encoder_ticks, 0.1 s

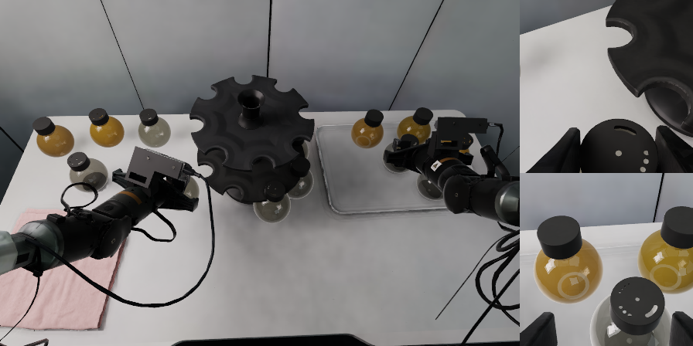R joints -4 96 -38 0 -21 -1, 425 -335 141, 85 -5 -53, -6 -100 0, 63. L joints -21 90 -29 -1 -24 3, 358 164 139, 78 -31 -55, -39 -92 -3, 41. Camera 1 16 687, 55 -3 -84, -3 -100 2
2005,3144,1617,2046,1804,2038,63,1805,3077,1722,2039,1774,2082,41

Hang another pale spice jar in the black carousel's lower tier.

1989,3155,1607,2040,1808,2042,64,1797,3080,1713,2042,1773,2080,36
